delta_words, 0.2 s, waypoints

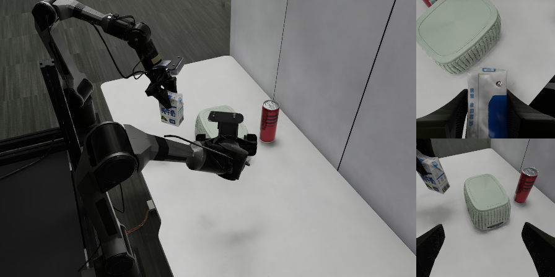R 41 682 759, -2 49 87, 100 2 1, 99. L -117 723 981, 36 91 -19, -41 -3 -91, 41. Camera 912, 0 67 75, 100 0 0

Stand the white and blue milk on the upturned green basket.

R right 0 open 1 L right 59 up 40 near 15 cw 2 tipright 2 close 19
